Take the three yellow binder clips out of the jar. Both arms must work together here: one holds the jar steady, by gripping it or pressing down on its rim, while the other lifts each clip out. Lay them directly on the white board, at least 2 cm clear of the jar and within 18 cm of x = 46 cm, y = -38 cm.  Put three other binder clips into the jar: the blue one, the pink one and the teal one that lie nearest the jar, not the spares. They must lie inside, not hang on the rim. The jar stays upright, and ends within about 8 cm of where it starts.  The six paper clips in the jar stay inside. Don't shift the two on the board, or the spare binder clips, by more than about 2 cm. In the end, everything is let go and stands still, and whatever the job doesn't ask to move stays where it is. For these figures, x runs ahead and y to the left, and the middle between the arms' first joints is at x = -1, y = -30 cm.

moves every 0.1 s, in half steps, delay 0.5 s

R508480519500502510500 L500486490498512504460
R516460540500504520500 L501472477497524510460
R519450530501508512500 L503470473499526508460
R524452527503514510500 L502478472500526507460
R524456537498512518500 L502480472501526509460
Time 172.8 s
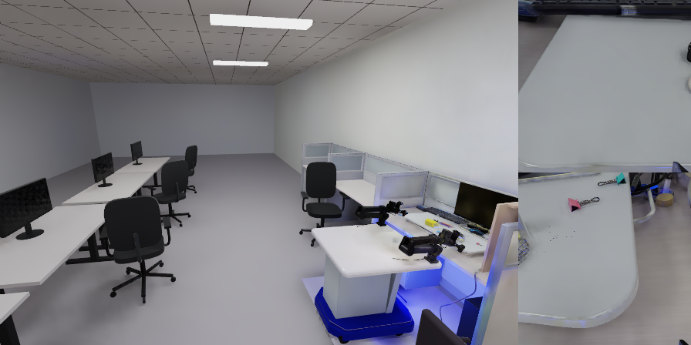C514 R887753676592530525521515404088 L866750826594522526528493404088

R524450544498512521500 L502474469500528507476
R524456544496512522460 L503474466501528509495
R525462546495512523460 L504476465501528509500
R524466544495510523460 L504478465501528509500
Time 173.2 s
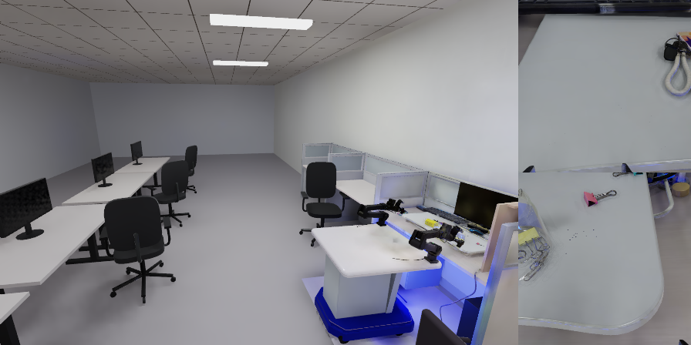C514 R889747684588542524518516403088 L866745823595528513516492402024

R523470545493508525474 L504482465504528509500
R523472550490508524486 L505482462504528509500
R522476548489508523500 L505484462503526508500
R521478546489508523500 L507486458503528508500
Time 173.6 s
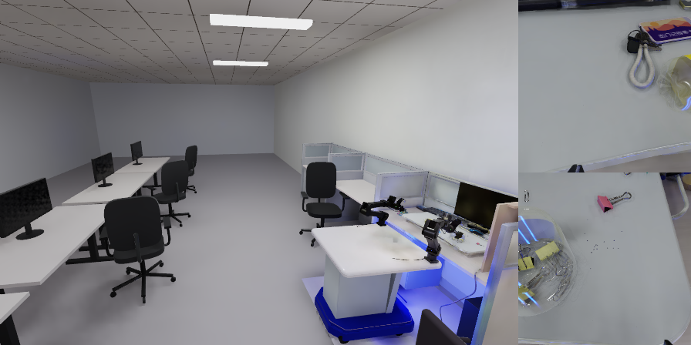C514 R894739695581556519512515402055 L867741818594534498501492400000

R522476548488506524500 L508486457506528508500
R520478545486506522500 L507488458506526508500
R518478546485504523500 L508490457506526505500
R519478550484502526500 L512492455507528507500
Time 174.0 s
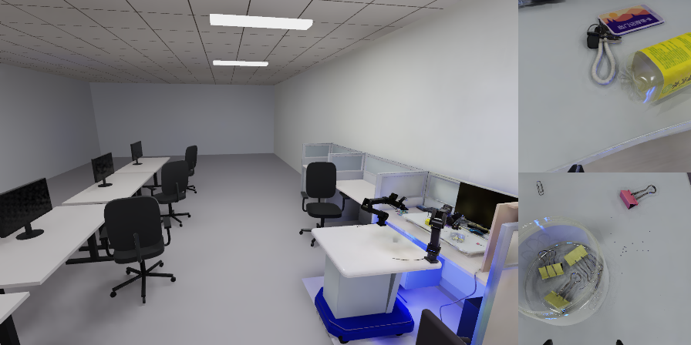C514 R899733706571569513508511401029 L868738812590539484485493401000

R515480546485502523500 L511492457506526505500
R503492518489502515500 L511490457508526504500
R492500496495502506500 L510490456509526506500
R494498492 L509492461508524504500
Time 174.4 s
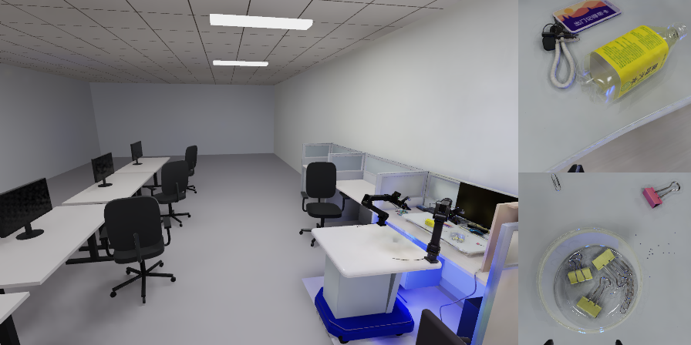C514 R905728717560580506504505400029 L870736804584545470469495405000

R498496494 L504496478504514502500
R498494494 L503496480504512502500
R498494494 L504492478504512502500
R498494494 L505492479506512501500
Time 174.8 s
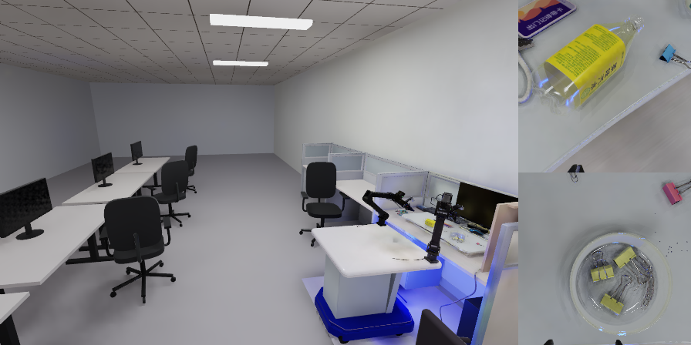C514 R907726724552586501504499400029 L872735796576550458453497412000

R498494494 L503496483504510499500
R498494494 L504496485503510500500
R499496496 L504494485503510500500
R499498496 L503492483503512500500
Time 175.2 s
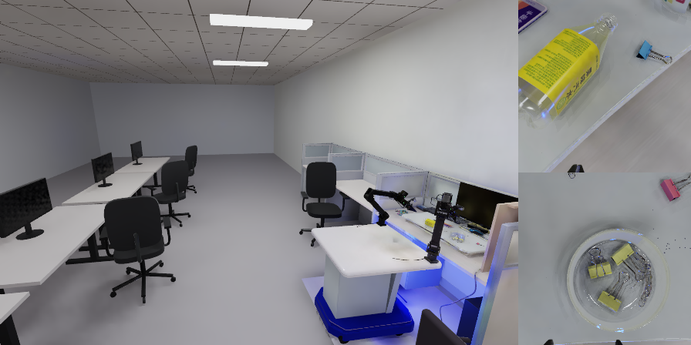C514 R907726724551586501504499400029 L874734791571554454446498416000

L501494487503510500500
L499496491500506500500
L497496492
L498496494
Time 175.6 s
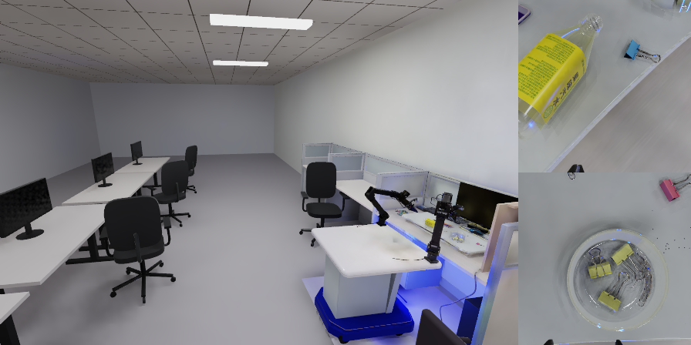C514 R907725723552586501503499400029 L875734789567555451442499419000

L499496496
L499494496
L499496496
L499496496
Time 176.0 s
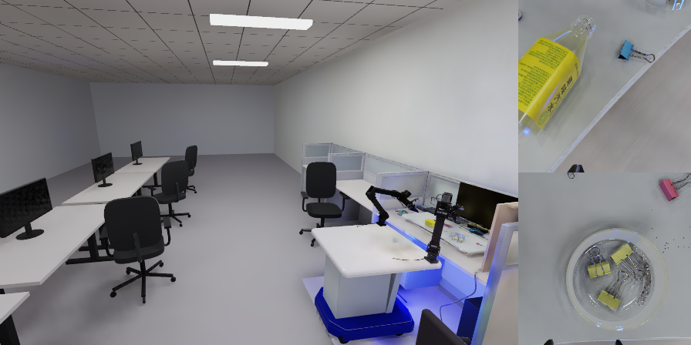C514 R907725723552586501503499400029 L875734788566556450439500420000

L499494496
L499494496
L499496496
L499494496
L499494496
L499496496
R512522496501490509492 L505496467496496495500
R524546492502480516492 L512496437494488492500
R522540499503480515495 L515494452494486492500
R520536508505478514500 L521494458493482493500
R520542508504476516500 L522496442494480492500
R526550501503476518500 L524498431493478490500
R515534504504482512500 L520494459493482490500
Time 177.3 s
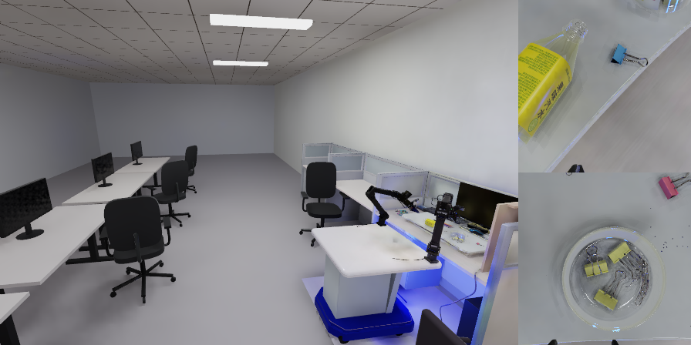C514 R909729721548588502507499400022 L875735781567555450440501420000

R515532507504480512500 L518492460491482491500
R519540506503478515500 L521494443493480490500
R525548504503476518500 L523494429492478489500
R516530506504482512500 L521484458492482489500
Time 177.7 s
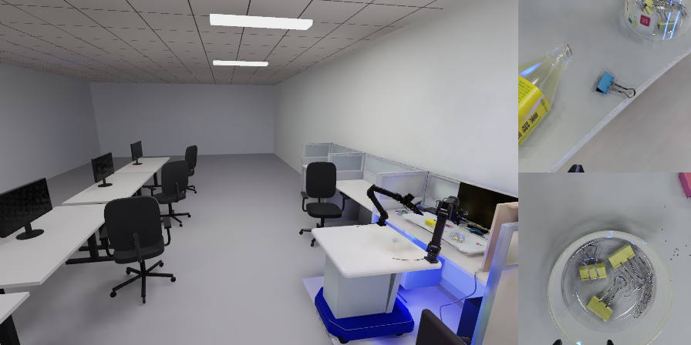C514 R913737720538592508518501402021 L878735769574551456448502415000

R504510509505488504500 L520482459492484489500
R500500510506494501500 L521486443492482489500
R500500510503496500500 L522492428493480487500
R500498510 L517488456493484490500
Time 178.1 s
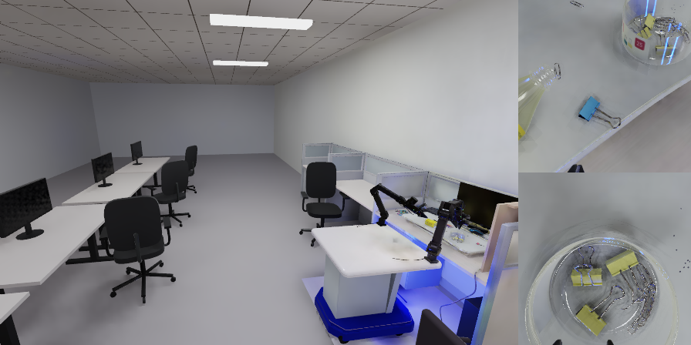C514 R917744718528595512527504404021 L881737758580547463457502410000

R499498508 L516486457492484489500
R497500507 L521488443493480487500
R497502507 L520492429493480487500
R499502506 L516490457493484490500
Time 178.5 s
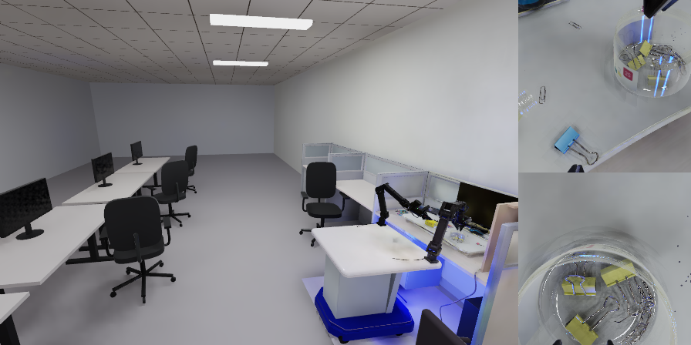C514 R918746718526596513530505405021 L884737747586542470466503406000

R499502506 L521492460494484492500
R499502506 L530496449495482489500
R499502506 L531502436496482488500
R499502506 L519496462497488492500
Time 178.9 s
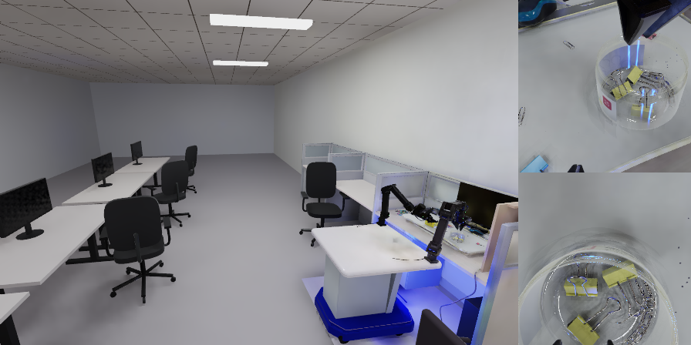C514 R918745718527595514530505405021 L887737736591536478475503403000

R499500506 L527498476495490494500
R501500504 L538502478496490495500
R500500503 L540510476499492496500
L525500487499494496500
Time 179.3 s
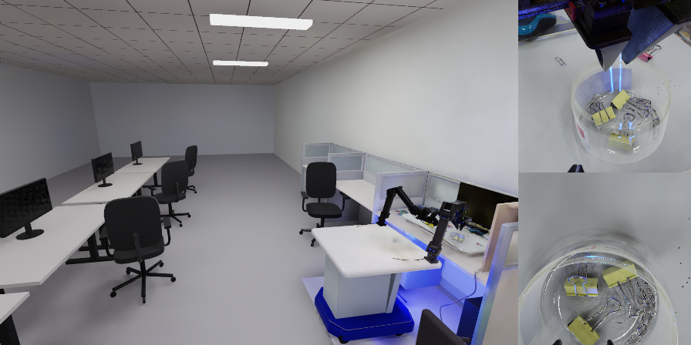C514 R918745719526595514531505405021 L892738726594530486484503401000

L523498494
L524498495
L523502498
L519500496
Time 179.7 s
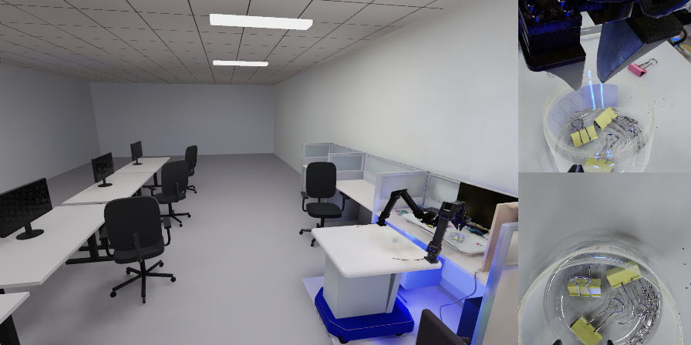C514 R918746719526596514531506405021 L898740720595528490489502401000

L515498494
L515498494
L515500494
L515500494
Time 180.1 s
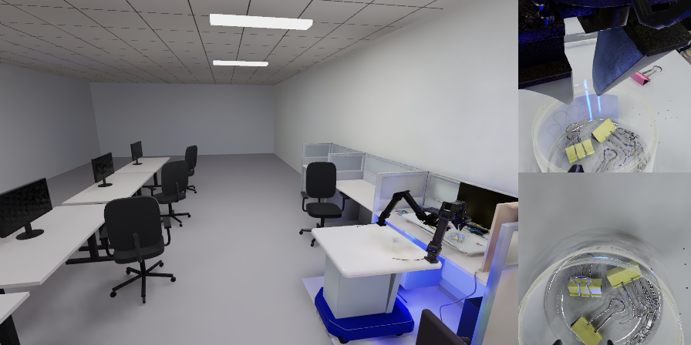C514 R918746719526596514531506405021 L902742720596527492491502400000

L511498495
L505494496
L503492498
L502492499
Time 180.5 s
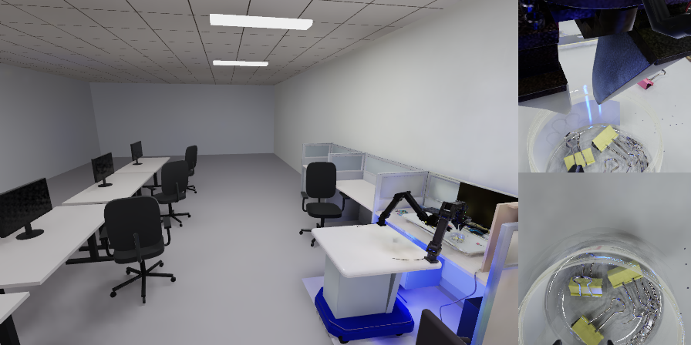C514 R918746719526596514532506405021 L905743719596527492491502400000

L502494499
L500494497
L500494497
L500494497
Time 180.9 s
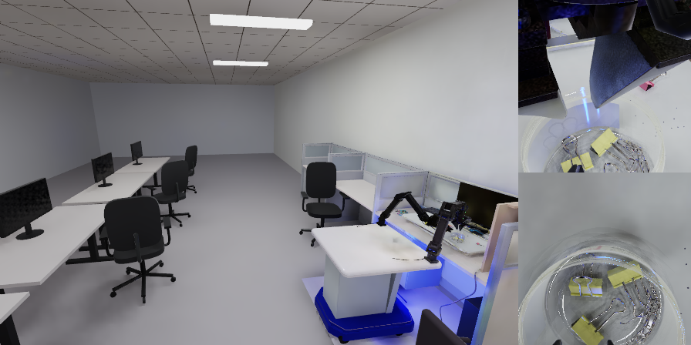C514 R918746719526596515532506405021 L906743719596527492491502400000

L500494497
L502494499
L502494499
L502496499
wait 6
L500514497
L500528493
L501528494
L499524498
L497522500
L496524501
L496522501
L496520501
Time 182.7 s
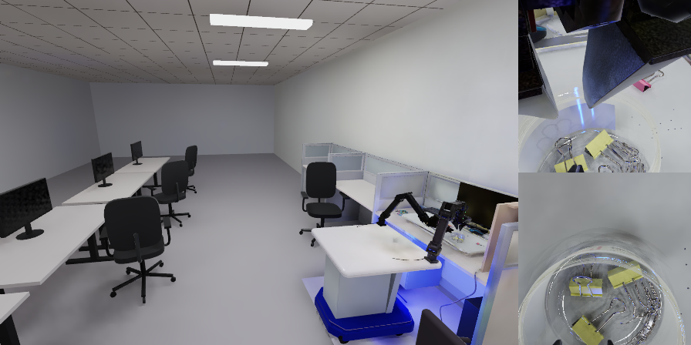C514 R918745719526596515532506405021 L907746718596526492491502400000

L496524501
L494530502
L494530502505500504500
L494528502506502505500
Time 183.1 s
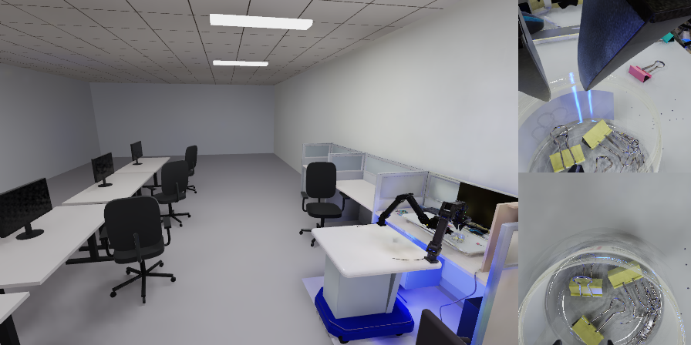C514 R918745719526596515532506405021 L907748718596526491491501400000

L494530502507502507500
L494530502507502507500
L494530502507502507500
L494530502509502506500
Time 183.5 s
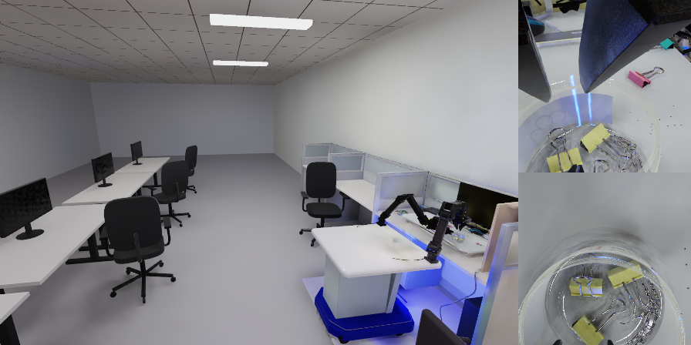C514 R918746719526596515532506405021 L907748717597523492492498400000

L494530502509502506500
L494530502507502507500
L494528502507504507500
L494530502509504509500
L494530502509504509500
L494530502509504509500
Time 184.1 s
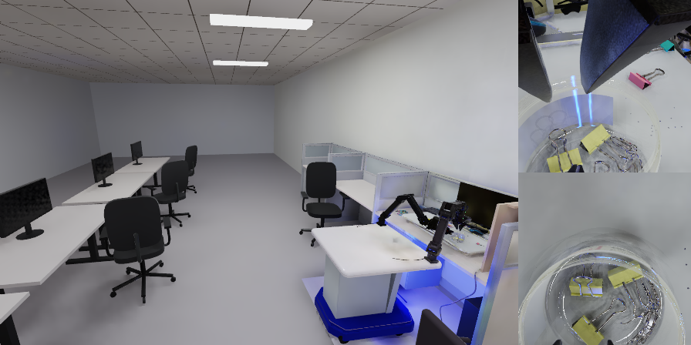C514 R918746719526596515532506405021 L907748717597523492493498400000

L494530502509504509500
L494530502509504509500
R510524510506496501500 L494532502507504507506
R518544519510492503500 L494532502507504507500
R517540517507492503500 L494528499506502505500
R515532511506494501500 L494528499506502505500
R513530511506496501500 L496528501506502505500
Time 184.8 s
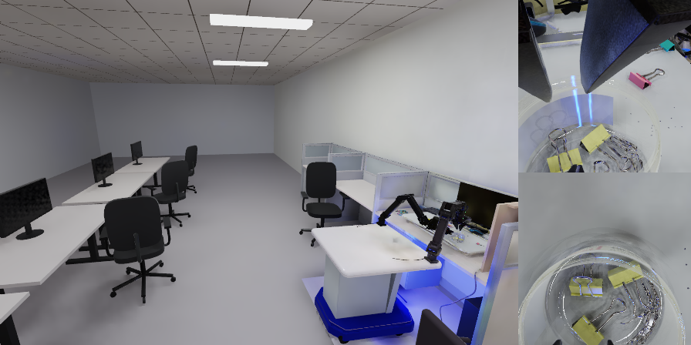C514 R918746719526596515532506405021 L907748717597523492493498400000

R510530510506496501500 L496528501506502505500
R506526505 L494528502507502507500
R506520501 L494528502507502507500
R503518500 L496528501509502506500
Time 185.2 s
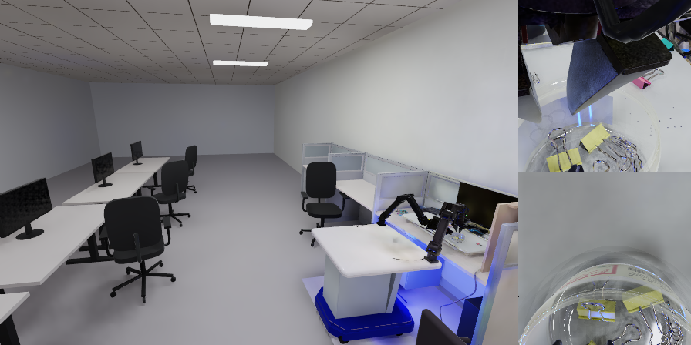C514 R920753723524595520536511407021 L907748717597523492492497400000

R503516500 L496528501509504506500
R503516500 L494528502508504504500
R502516499 L494528502506504505500
R503516500 L496528501507502507500
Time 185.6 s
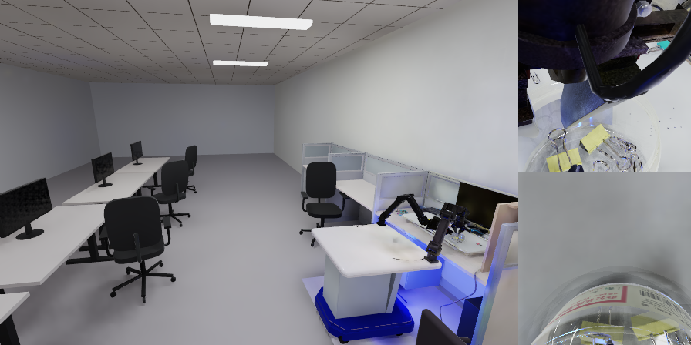C514 R921758724523595522537513408021 L907748717597523492493497400000

R503510500 L496528501509502506500
R501506502 L496528501509502506500
R501502502502500499495 L494528502509502506500
R501500502502500499495 L494528502509502506500
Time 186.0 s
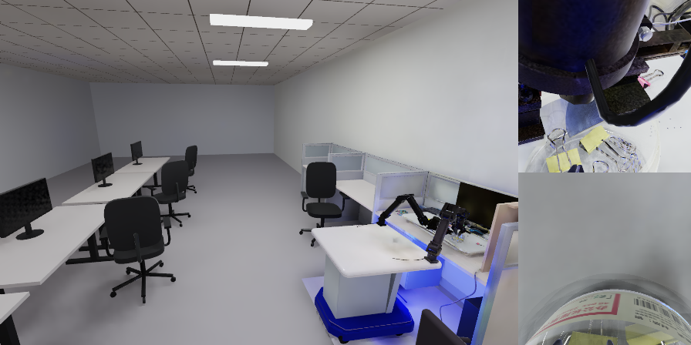C514 R922761723523595522537513408021 L907748717597522492492497400000

R500500500500500500491 L494528502509502506500
R500500500500500500492 L494528502509502506500
R499500498500500500494 L494528502509502506500
R499500498500500500495 L494528502509502506500
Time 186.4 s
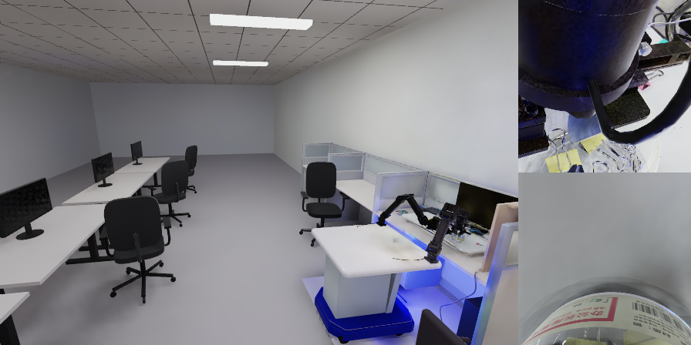C514 R922762723523595522537513408019 L907748717597522492493497400000

R500500500500500500495 L494528502509502506500
R500500500500500500506 L496528501509502506500
L494528502509502506500
L494528502509502506500
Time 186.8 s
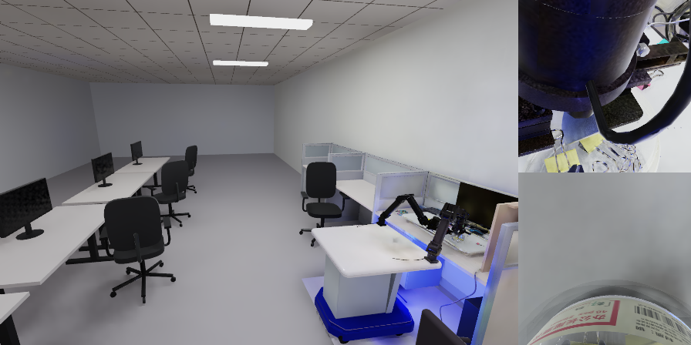C514 R922762724523595523537513408013 L907748717597522492493497400000

L494528502509502506500
L494528502509502506500
L494528502509502506500
L494528502509502506500
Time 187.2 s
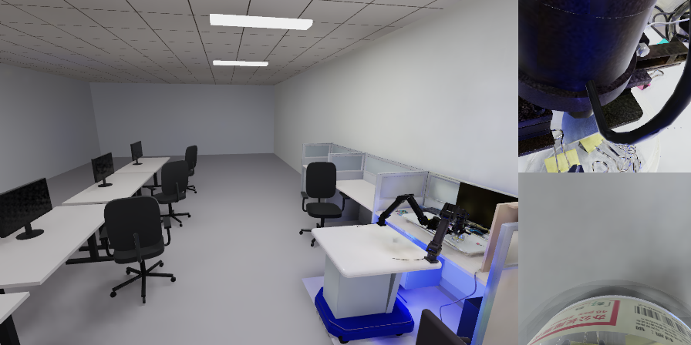C514 R922762724523595523537513408013 L907748717597522492493497400000

L494528502509502506500
L494528502509502506500
L494528502509502506500
L494528502509502506500
L494528502509502506500
L494528502509502506500
R495484494 L494532502509502506500
R492468489 L494534502509502506500
R485448476 L494534502509502506500
R480434465 L494534502509504506500
R485426472 L494534502509504506500
R492422486 L496534501510504507500
R495436494 L496534501510504507500
R515450504 L494534502510504507500
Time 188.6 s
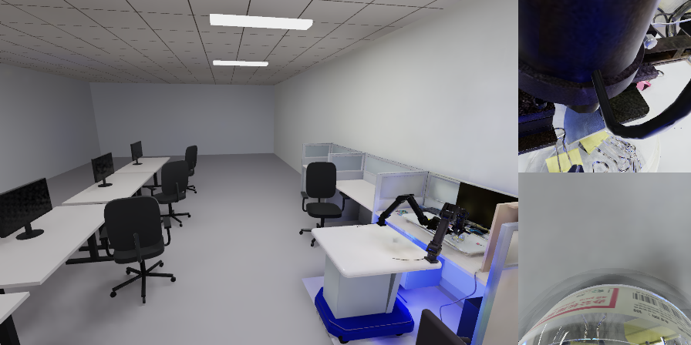C514 R920758722523595523537513408013 L907748717597522492493497400000

R538458512 L493534500510504507500
R537472510 L494532499510504507500
R541490510 L496534501510504507500
R555498515 L494534502510504507500
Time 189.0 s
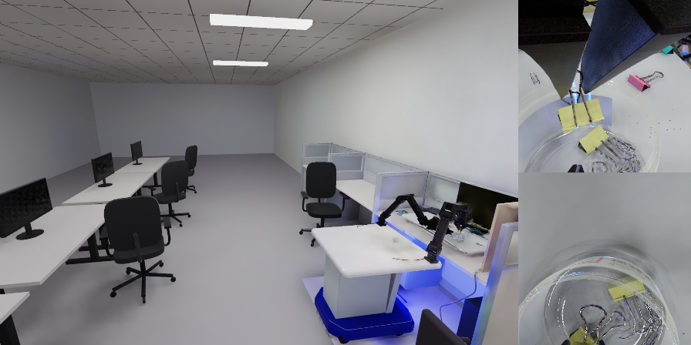C514 R920744719525594523537513408013 L907748717597522492493496400000

R562504517 L493534500510504507500
R556520516502500499500 L493534500510504507500
R552534514505500494500 L496534501510504507500
R534522510504500492500 L496534501510504507500
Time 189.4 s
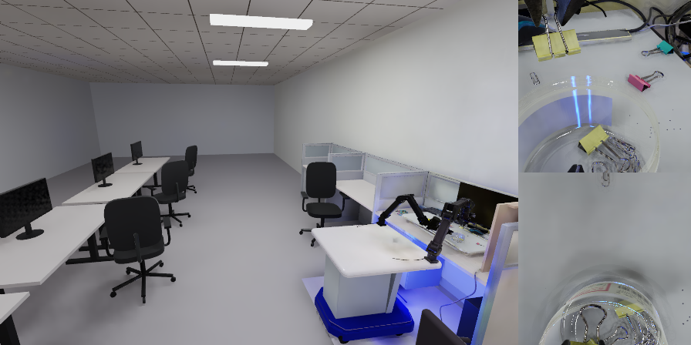C514 R928737722524594523537513408013 L907748717597522492493496400000

R518534504500500500500 L494534502510504507500
R506552501496500508500 L493534500510504507500
R503556500496498508500 L494534499510504507500
R502550499 L496534501510504507500
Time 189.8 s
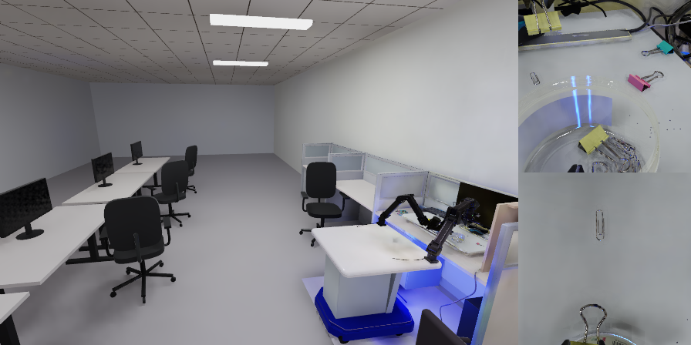C514 R940741726525594524537513408013 L907748717597522492493496400000

R503538500 L494534502510504507500
R504524502 L493534500510504507500
R507512503 L493534500510504507500
R506508501 L496534501510504507500
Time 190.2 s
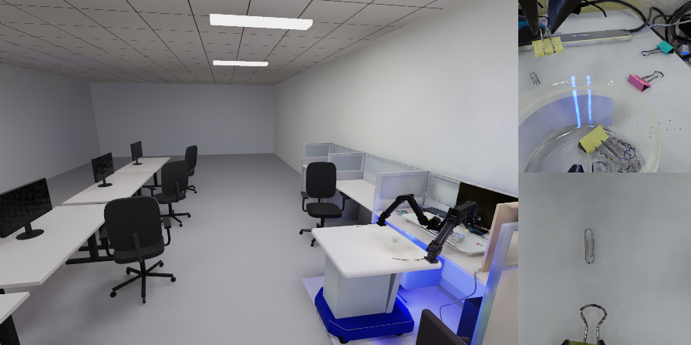C514 R942750726523595522537513408013 L907748717597522492493496400000

R503506500 L496534501510504507500
R503504500 L493534500510504507500
R503504500 L493534500510504507500
R503504500 L496534501510504507500
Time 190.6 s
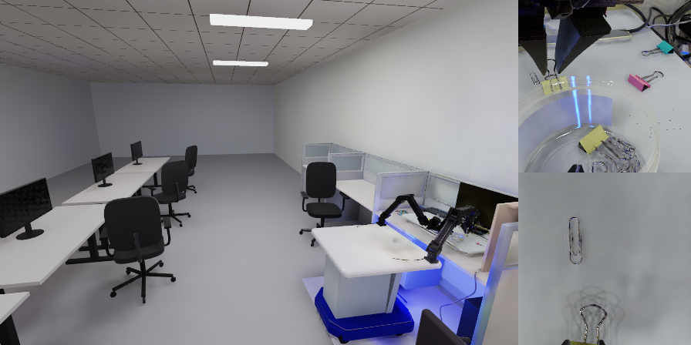C514 R942759726522595522537513408013 L907748717597522492493496400000

R503504500 L496534501510504507500
L493534500510504507500
L493534500510504507500
L496534501510504507500
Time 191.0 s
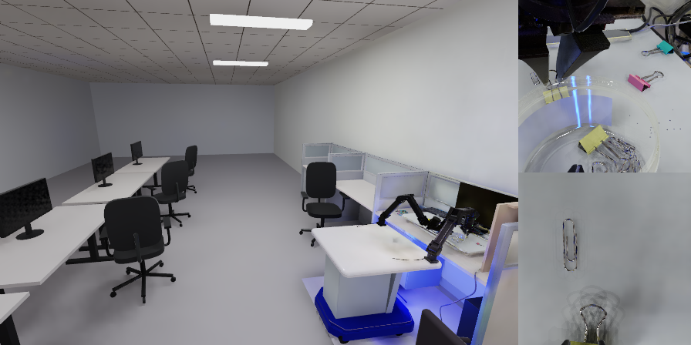C514 R942762726522595522537513408013 L907748717597522492493496400000

R499496498 L496534501510504507500
L493534500510504507500
L493534500510504507500
L496534501510504507500
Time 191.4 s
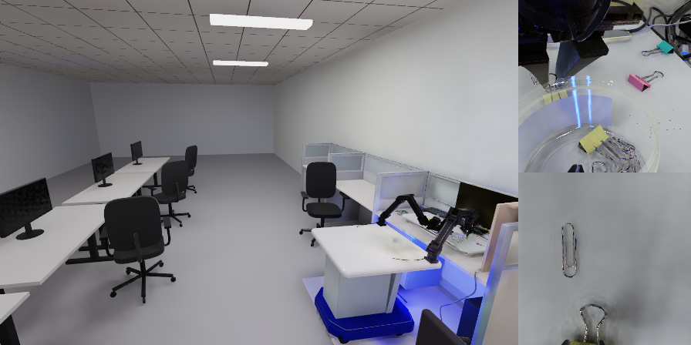C514 R943763726523595523537513408013 L907748717597522492493496400000

L496534501510504507500
L493534500510504507500
L493534500510504507500
L496534501510504507500
L496534501510504507500
L493534500510504507500
L493534500510504507500
R500500500500500500514 L496534501510504507500
R500498500500500500514 L496534501510504507500
R500500500500500500508 L494534502510504507500
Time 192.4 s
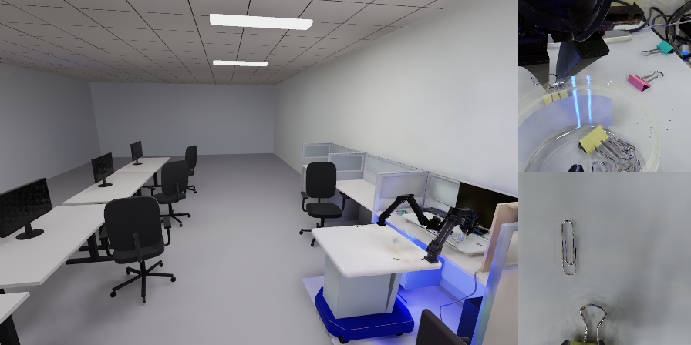C514 R942763726522595523537513408013 L907748717597522492493496400000

L493534500510504507500
L493534500510504507500
L496534501510504507500
R500464500497514502500 L496534501510504507500
R500430500495526504500 L493534500510504507500
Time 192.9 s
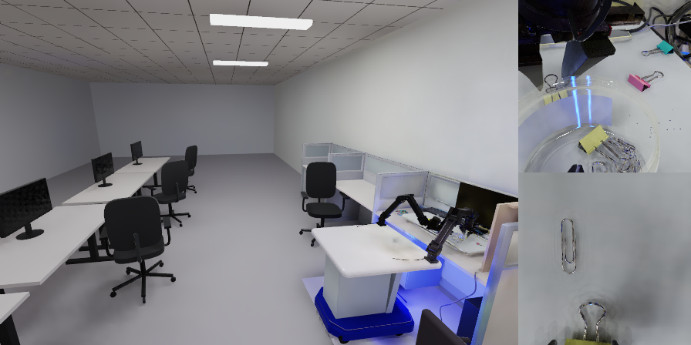C514 R942763726522595522537513408026 L907748717597522492493496400000

R488430494495536504495 L493534500510504507500
R475454489493538507495 L494534502510504507500
R470474485494542509495 L496534501510504507500
R468482483494544509500 L496534501510504507500
R462496481492544513500 L493534500510504507500
R459498480491542514500 L493534500510504507500
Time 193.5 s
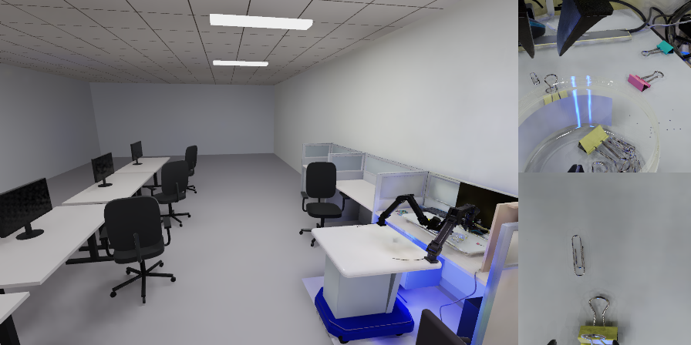C514 R943750727526595519526512404024 L907748717597522492493496400000

R453502479491542514500 L494534502510504507500
R450506479489542515500 L496534501510504507500
R447506481491540514500 L493534500510504507500
R448504483494536512500 L493534500510504507500
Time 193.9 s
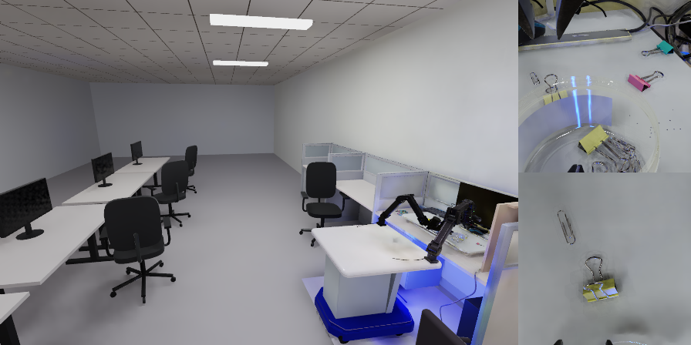C514 R937745724524597509501510400020 L907748717597522492493496400000

R457500484495530506500 L496534501510504507500
R466500487496524505500 L496534501510504507500
R474502491497520502500 L493534500510504507500
R478504494497518502500 L493534500510504507500
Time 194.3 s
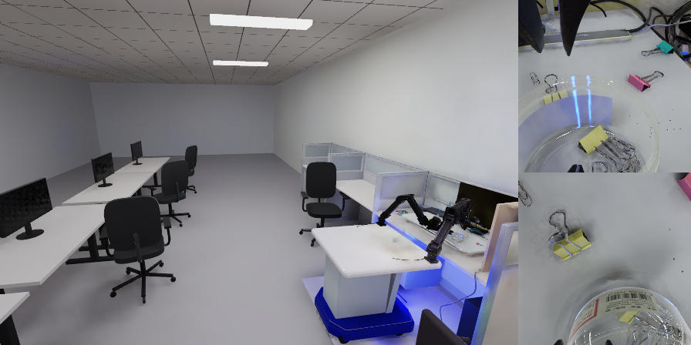C514 R927746722516599499476503403020 L907748717597522492493496400000

R484504494497514502500 L496534501510504507500
R485504493497512502500 L496534501510504507500
R484504492497512502500 L494534502510504507500
R484502494497510502500 L493534500510504507500
